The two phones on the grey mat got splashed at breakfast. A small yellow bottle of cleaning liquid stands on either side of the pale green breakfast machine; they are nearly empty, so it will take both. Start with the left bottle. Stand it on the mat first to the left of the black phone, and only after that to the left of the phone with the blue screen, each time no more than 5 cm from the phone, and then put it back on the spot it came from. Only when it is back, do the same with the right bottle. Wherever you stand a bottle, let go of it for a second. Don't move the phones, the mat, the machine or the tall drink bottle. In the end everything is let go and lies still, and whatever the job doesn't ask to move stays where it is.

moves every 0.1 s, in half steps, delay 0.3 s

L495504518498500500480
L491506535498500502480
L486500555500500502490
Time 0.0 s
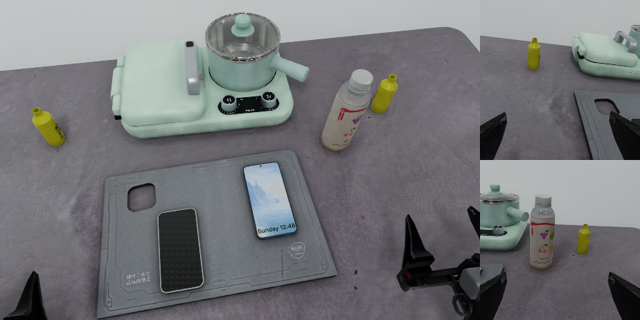C555 R566612305488507599599495512088 L419617283493520598598485510088

L484494568501502504500
L483488574503502505500
L485484577503502505500
L483490574499500506500
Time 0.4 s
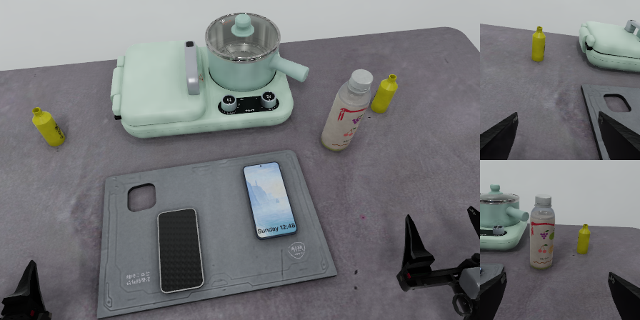C555 R566612305488507599599495512088 L416622290491527596598486513069

L484496572497500506500
L482502570493500505500
L480506570493498505500
L480510570491498505500
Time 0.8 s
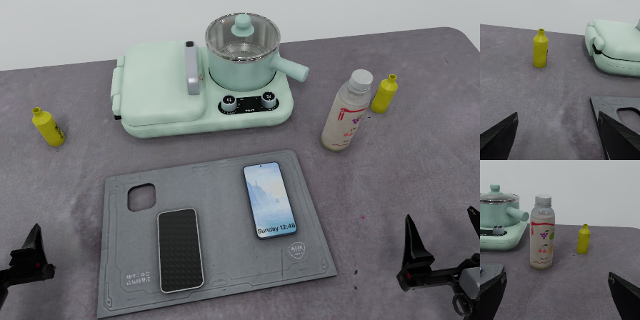C555 R566612305488507599599495512088 L413622304491530595598488514069

L480512570489498505500
L480512570487498506500
L480518566485498506500
L480520566485498504500
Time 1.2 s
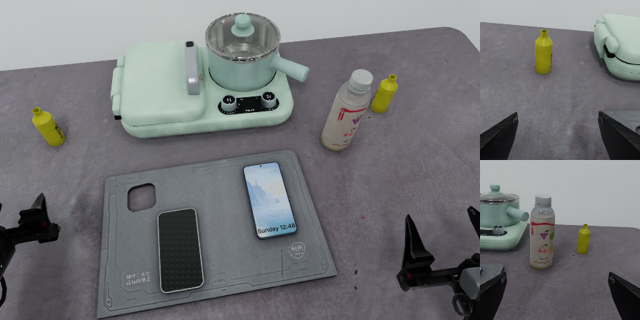C555 R566612305488507599599495512088 L409623318489535593598491515069

L480522566485498504500
L480522566487498504500
L480522566487498504500
L481522562487498504500
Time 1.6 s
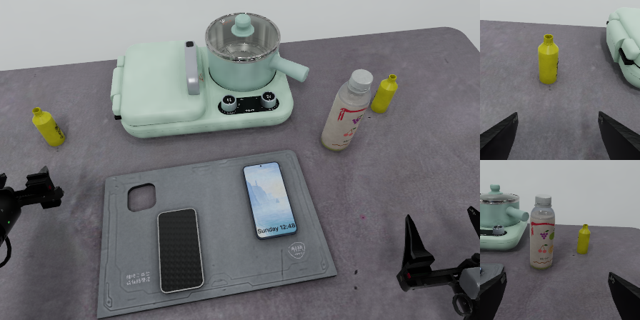C555 R566612305488507599599495512088 L405625332486542590598495517069

L482522554490500503500
L486520538492500503500
L491518533492500501500
L494514529494500501500
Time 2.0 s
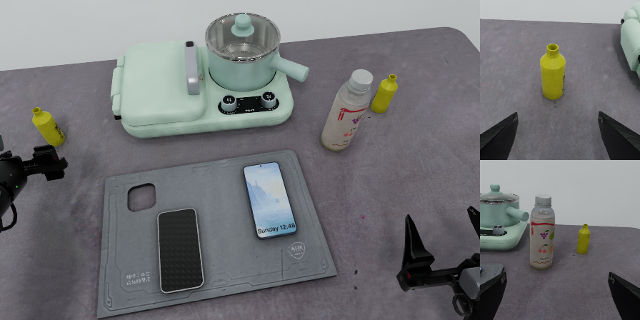C555 R566612305488507599599495512088 L401628345484547587598498519069

L494516525494500501500
L495516521
L495514518
L496512514
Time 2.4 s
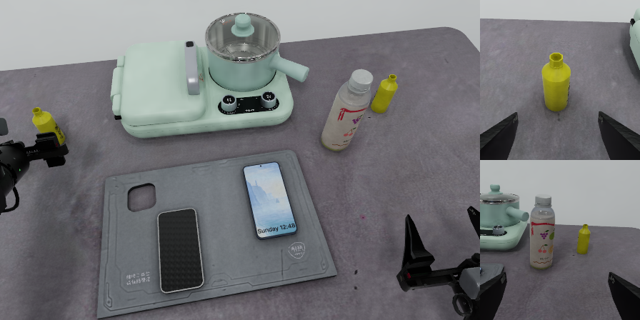C555 R566612305488507599599495512088 L399629351483550585598499520069

L496512512
L498512514496500501500
L498514516
L499512510
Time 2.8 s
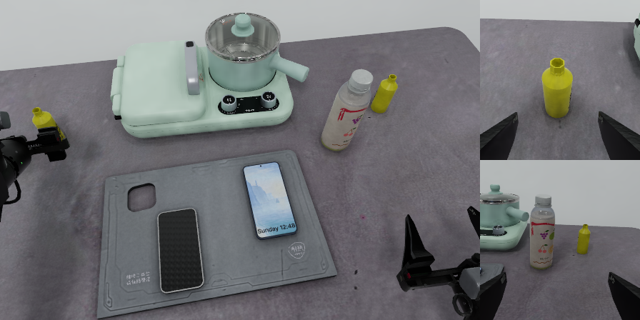C555 R566612305488507599599495512088 L398630354483550585598499520069

L501512504
L502510502
L502510502
L502512502
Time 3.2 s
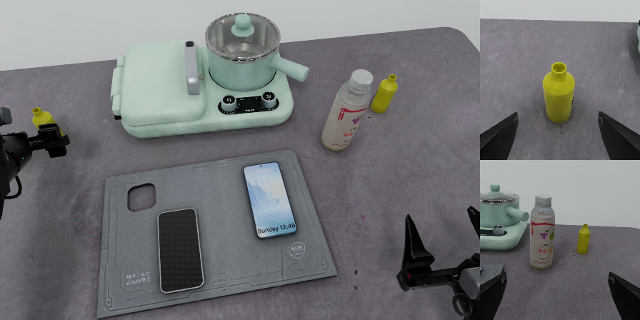C555 R566612305488507599599495512088 L398630356483551584598500520069

L502512502
L502508502
hold
hold
hold
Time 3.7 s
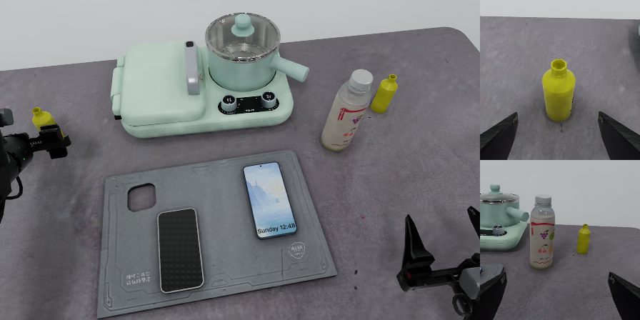C555 R566612305488507599599495512088 L398631356483552584598500520069

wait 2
L498506514
L494514525
L492524541
L489528551
L489528549
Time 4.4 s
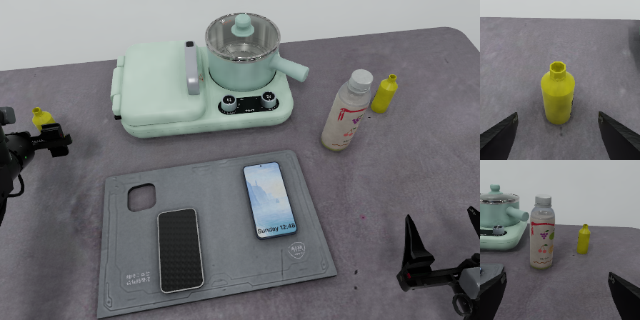C555 R566612305488507599599495512088 L397632358483552584598500520069

L490528545
L493520531
L495514520
L497508508498500500460
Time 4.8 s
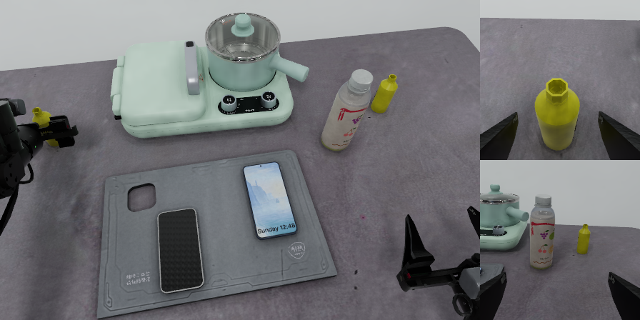C555 R566612305488507599599495512088 L396637368483552584598500520069

L498504502498500500460
L498504500498500500460
L500504500500500500464
L500504498500500500465
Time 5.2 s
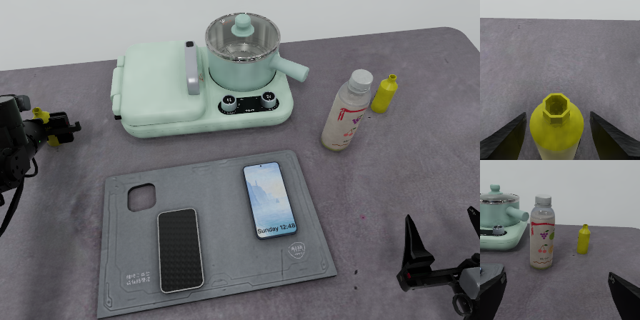C555 R566612305488507599599495512088 L395639372483552584598500520045

L500502500500500500465
L498482498
L500460498
L501432492
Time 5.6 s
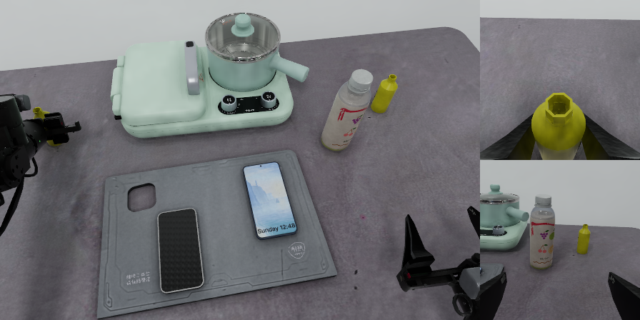C555 R566612305488507599599495512088 L395639372483552584598500520036

L502408488
L501434492
L501470496
L501498496
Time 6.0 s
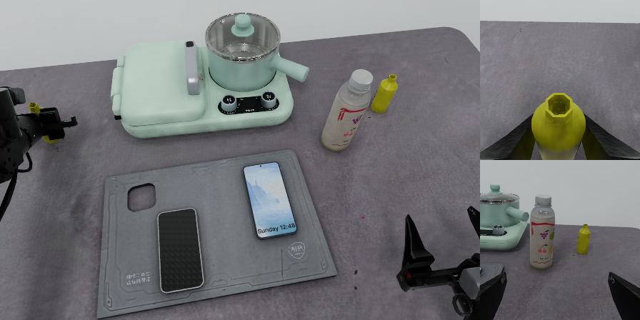C555 R566612305488507599599495512088 L395633370483553583598500520036

L500496498
L500494500
L500494500
L500492500
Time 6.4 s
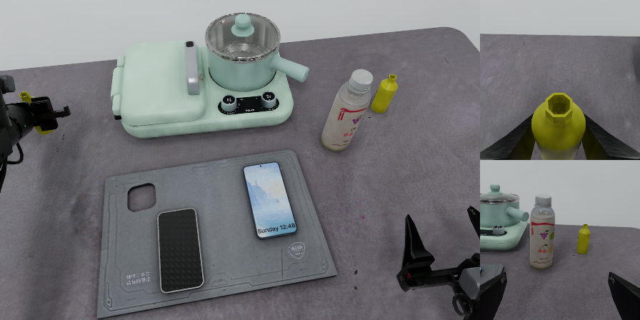C555 R566612305488507599599495512088 L395627370483553583598500520036

L500494500
L500496500
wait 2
L512498486500502500490
L524498471500504500490
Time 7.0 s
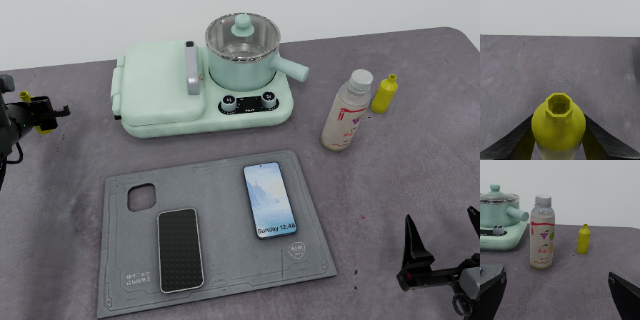C555 R566612305488507599599495512088 L395627370483553583598500520036

L540496459502508500490
L549494452502510500490
L551492451502512500490
L551492451502512500490
L552494449502514500490
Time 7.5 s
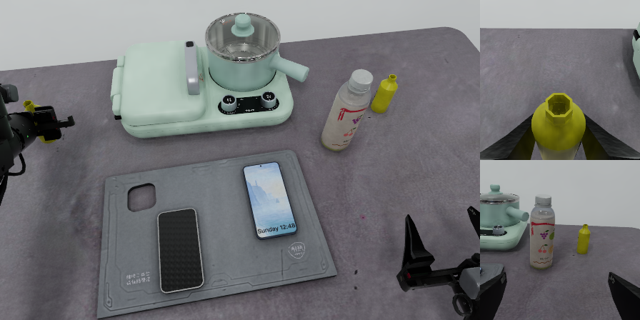C555 R566612305488507599599495512088 L400627363485553583598501517036

L554496449502516500490
L554494449502516498490
L554494449502516498490
L554494449504516501490
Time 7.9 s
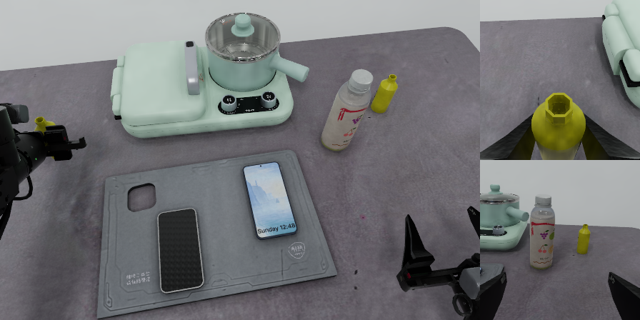C555 R566612305488507599599495512088 L410626352491553584600501510036

L554496449502518500490
L554496447502518500490
L552496447502518498490
L554496447502518498490
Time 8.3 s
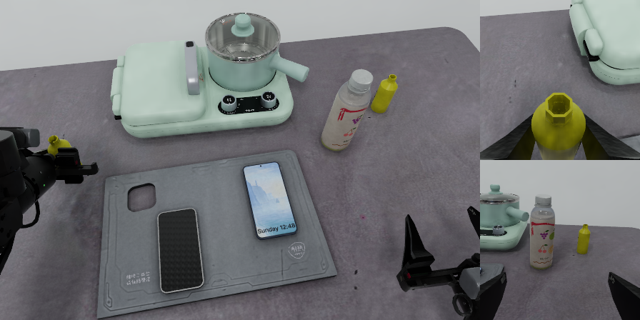C555 R566612305488507599599495512088 L420626341500553585600501500036

L554494449502518498490
L554494447502516500490
L552496447500516500490
L552498447500514500490
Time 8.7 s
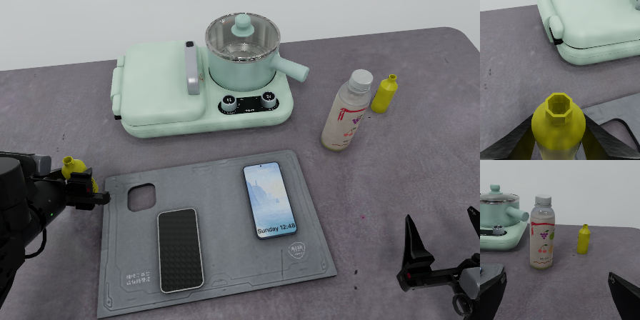C555 R566612305488507599599495512088 L429625330509552585599500489036

L550502445500514500490
L549502442500512500490
L546502444498510500490
L544514450498508500490
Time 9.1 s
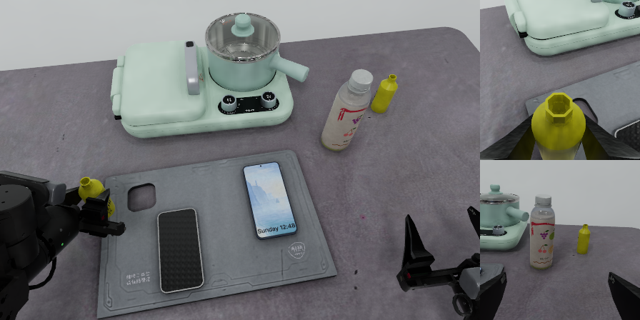C555 R566612305488507599599495512088 L440624320518551584598501479036

L536526459
L524522471500502498490
L512518488
L507520495
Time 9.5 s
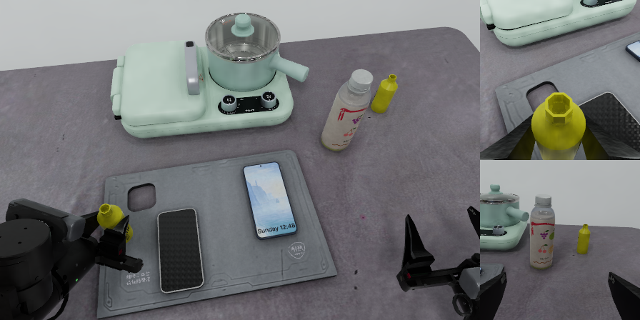C555 R566612305488507599599495512088 L449626309524552582596501471036

L507522497
L506516499
L504510499
L502508498
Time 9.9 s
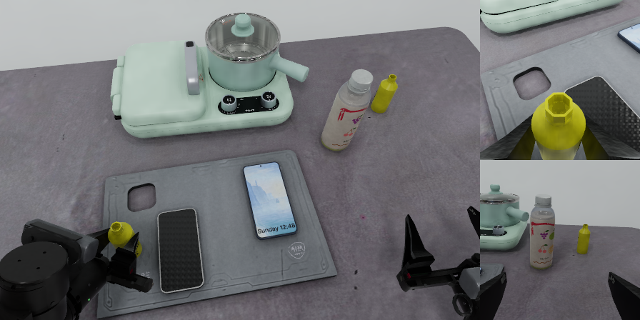C555 R566612305488507599599495512088 L452632305525553581595501470036

L502510500
L502512502
L500512502
L500508502
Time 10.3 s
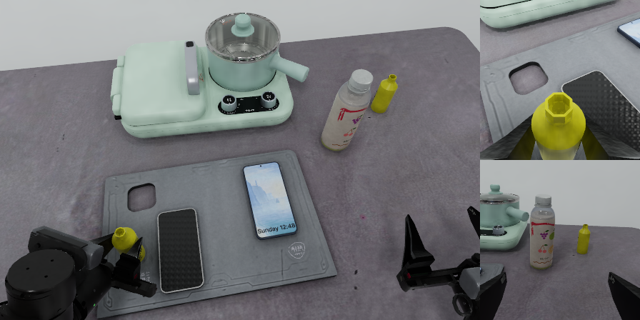C555 R566612305488507599599495512088 L452634305525552582595501470036

hold
hold
L500500500500500500527
L500500500500500500527
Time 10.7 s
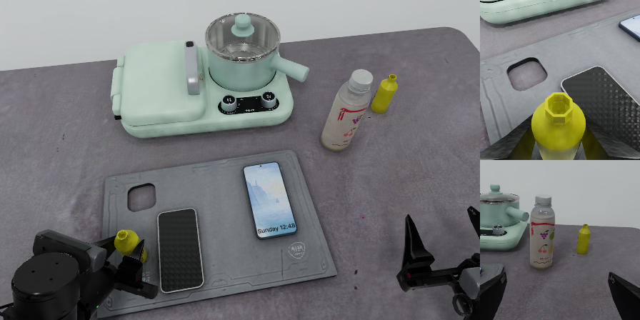C555 R566612305488507599599495512088 L452637305525552582595501470036

L500500500500500500521
hold
hold
hold
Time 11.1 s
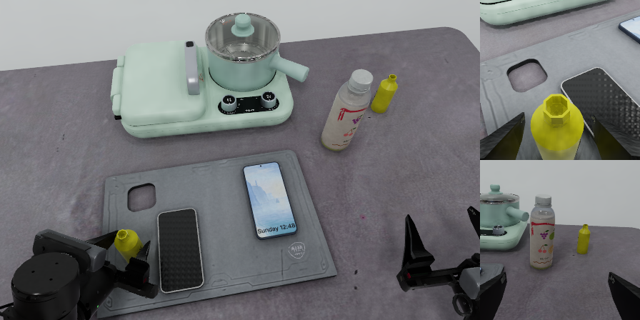C555 R566612305488507599599495512088 L452636305525551582595501470059

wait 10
L500500500500500500460
L500500500500500500460
L500500500500500500460
L500500500500500500465
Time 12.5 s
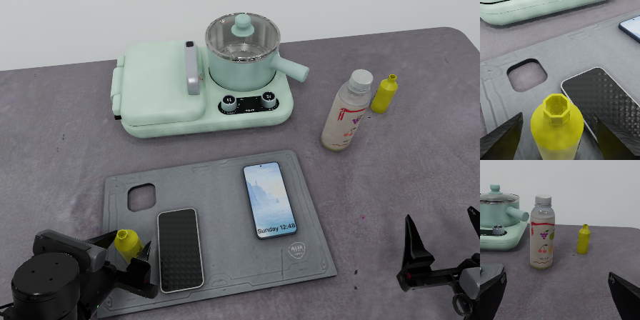C555 R566612305488507599599495512088 L452636305525551582595501470053

L500500500500500500465
L500500500500500500465
L500482500
L502464500
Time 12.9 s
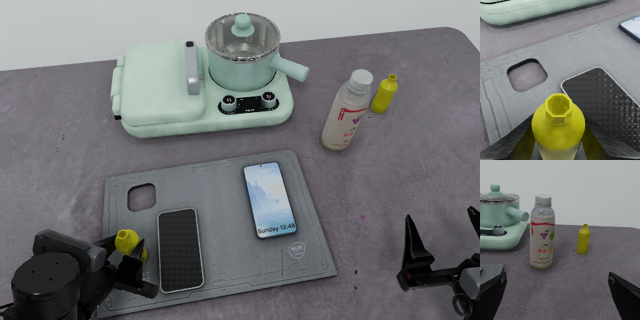C555 R566612305488507599599495512088 L452636305525551582595501470036

L515446510
L526442516500502500490
L541456524498506500490
L552472532498506500490
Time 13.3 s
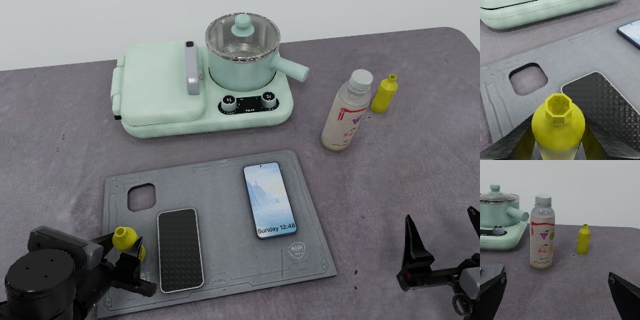C555 R566612305488507599599495512088 L453632305525552582595501470036

L559488537500508500490
L559492539502508500490
L561492539502510498490
L565490542504512499490
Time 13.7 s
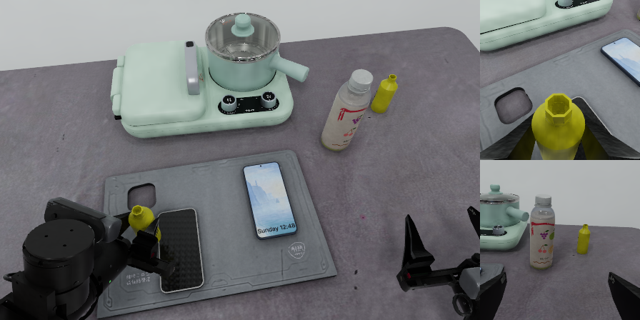C555 R566612305488507599599495512088 L461625310529553580594501466036

L565490542504512499490
L567492540504512499490
L567494540504512499490
L567496540502512498490
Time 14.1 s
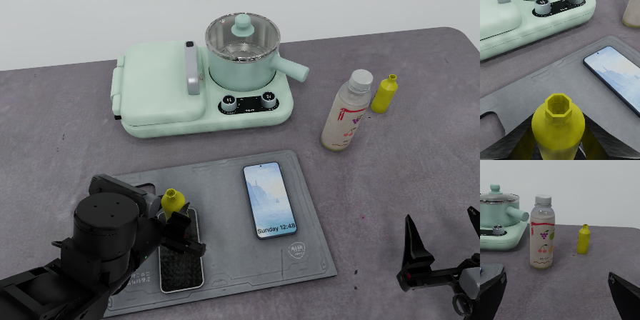C555 R566612305488507599599495512088 L473626318533553578592501460036

L561506537502510498490
L551518527502508498490
L538520520502506500490
L526516516
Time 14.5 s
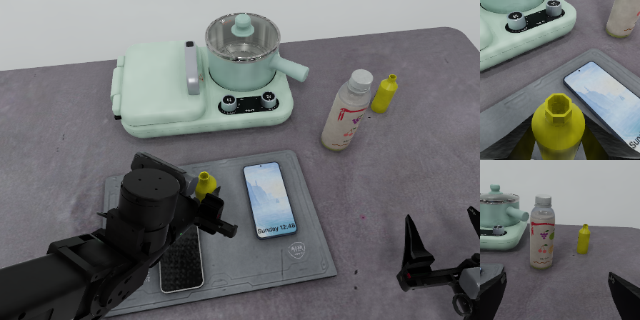C555 R566612305488507599599495512088 L485626325538553576589501455036

L518514513504504499490
L511518508
L511514506
L511510506
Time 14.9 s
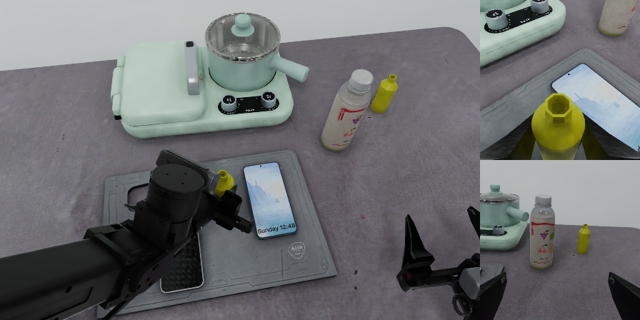C555 R566612305488507599599495512088 L491632329540554574588501452036

L510510503
L506510503
L506510503
L504514501
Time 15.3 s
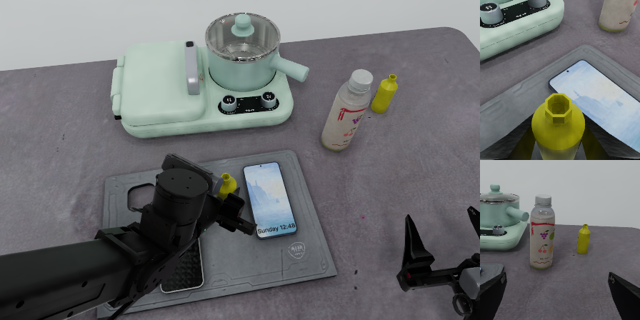C555 R566612305488507599599495512088 L491634329541553574588501452036

L504508501
L504502503
L504502501
L504502501502502498527
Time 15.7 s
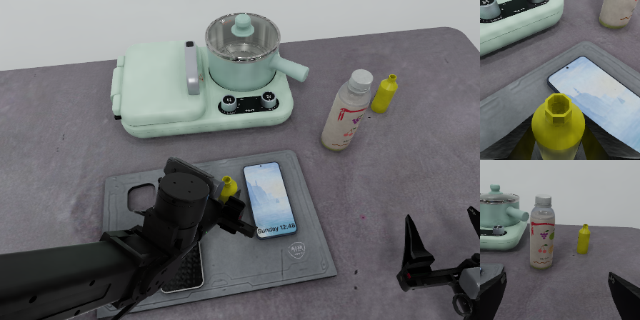C555 R566612305488507599599495512088 L492636329541553575588501452036

L504502501500502498527
L504502501500502500522
hold
hold
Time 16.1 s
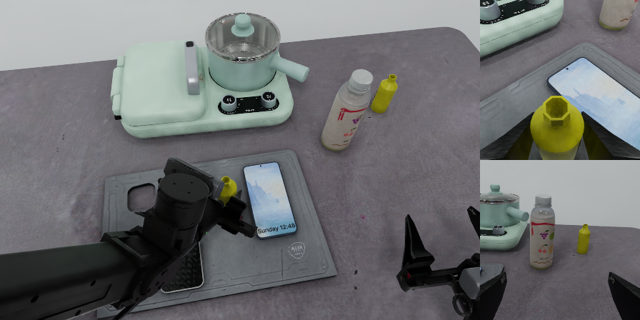C555 R566612305488507599599495512088 L492636330541552575587500452048

hold
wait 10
L500500500500500500460
L500500500500500500460
L500500500500500500460
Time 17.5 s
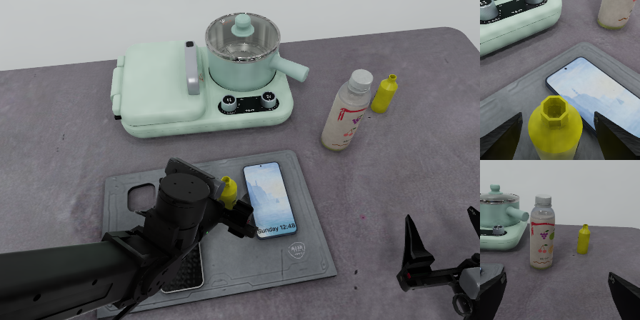C555 R566612305488507599599495512088 L492637330542552574587501451061

L500502500500500500465
L500500500500500500465
L500500500500500500465
L498482500
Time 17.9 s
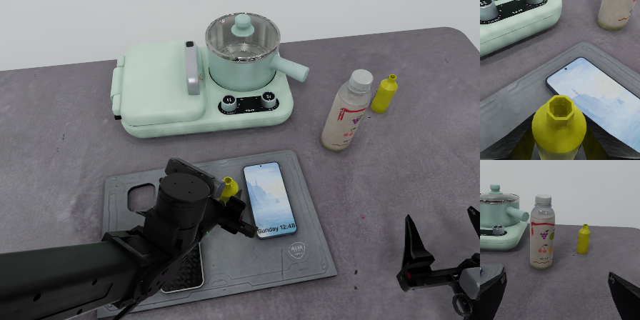C555 R566612305488507599599495512088 L492637330542552575587501451036

L498464500
L485446506500498500490
L474434514502496498490
L454450524502492498490
